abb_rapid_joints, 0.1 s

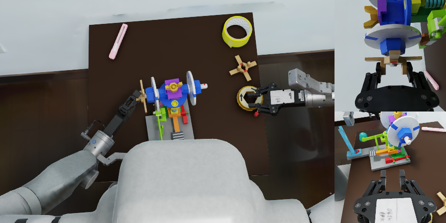R joints 45 58 -90 -57 67 -37 70, 360 -228 192, 6 95 -32, 99 -9 -7, 24. L joints -6 42 66 -79 54 9 43, 384 101 164, 80 -60 0, 4 5 -100, 43. Camera 10 23 1291, 28 -1 -96, -3 -100 0
T_ROB_R: MoveAbsJ [44.7,57.8,-90.0,-57.5,67.0,-37.4,69.5], vmax, fine, tool0;
T_ROB_R: g_MoveTo 23.5;
T_ROB_L: MoveAbsJ [-6.4,42.5,66.1,-79.4,54.4,9.3,43.3], vmax, fine, tool0;
T_ROB_L: g_MoveTo 43.5;

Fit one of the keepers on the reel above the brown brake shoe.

T_ROB_R: g_MoveTo 24.0;
T_ROB_L: MoveAbsJ [-6.6,41.8,66.2,-79.3,54.6,9.6,42.9], vmax, fine, tool0;
T_ROB_L: g_MoveTo 29.7;
